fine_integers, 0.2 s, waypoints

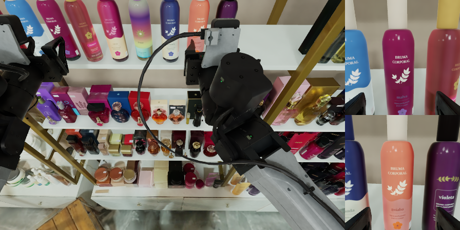R 416 -94 400, 99 5 14, 5 -100 2, 60. L 415 267 404, 99 -1 13, -1 -100 1, 67. Camera 43 -21 616, 62 0 -78, 1 -100 0
41583,-9438,39972,-20429,-803,-23553,5966,41479,26729,40372,20609,-7,23581,6673

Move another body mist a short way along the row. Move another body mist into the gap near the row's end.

41960,-8718,40125,-20202,-930,-23457,6024,41479,26728,40371,20583,-9,23604,6736
